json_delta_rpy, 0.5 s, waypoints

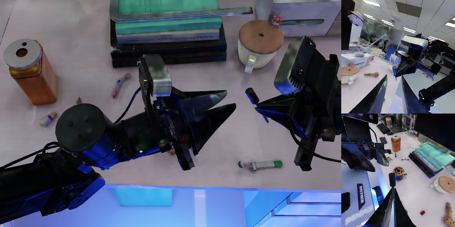R 239 -129 263, 35 74 -58, 90 -43 0, 3. L 239 -66 283, 33 -93 18, -89 -24 40, 24. Camera 6 3 682, 48 1 -88, 0 -100 -1

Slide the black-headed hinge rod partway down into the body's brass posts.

{"right": {"position": {"x": 0.2, "y": 2.6, "z": 6.2}, "rotation": {"roll": 1.6, "pitch": 0.5, "yaw": -0.3}, "grip": 0.00}, "left": {"position": {"x": -0.2, "y": -0.1, "z": 2.7}, "rotation": {"roll": -0.3, "pitch": -0.2, "yaw": -0.2}, "grip": 0.26}}
